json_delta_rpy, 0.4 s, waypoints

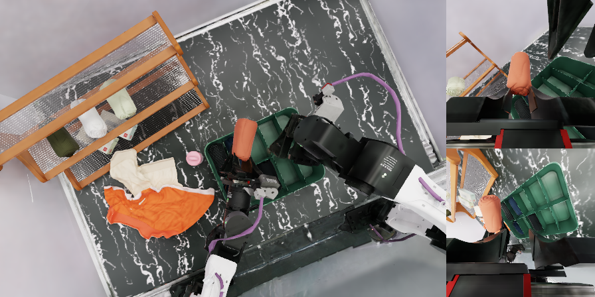R 317 -61 231, 43 18 -88, -49 -78 -40, 52. L 351 39 193, 85 -53 -4, -50 -76 -42, 33. Camera 349 85 898, 3 -1 -100, -38 -92 0

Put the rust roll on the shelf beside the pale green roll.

{"right": {"position": {"x": 1.0, "y": -2.1, "z": -1.5}, "rotation": {"roll": 5.3, "pitch": -8.8, "yaw": 17.6}, "grip": 0.81}, "left": {"position": {"x": 25.1, "y": 28.6, "z": 5.1}, "rotation": {"roll": -5.4, "pitch": 2.8, "yaw": 10.2}, "grip": 0.32}}
